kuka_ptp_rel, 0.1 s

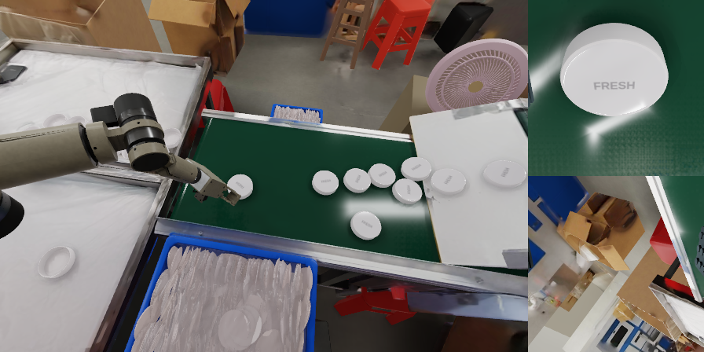R joints 73 -3 106 112 62 -6 -28, 572 -568 262, 79 32 -53, -61 54 -58, 75. L joints -25 89 12 -64 98 -58 -27, 594 106 53, 29 -23 -93, 64 76 1, 76. Base. Head 0 60. Camera 302 -1 637, 50 0 -87, 0 -100 0

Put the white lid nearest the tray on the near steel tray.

L: PTP_REL {A1 0.00, A2 -0.14, A3 0.00, A4 0.03, A5 -0.18, A6 0.08, A7 0.20}
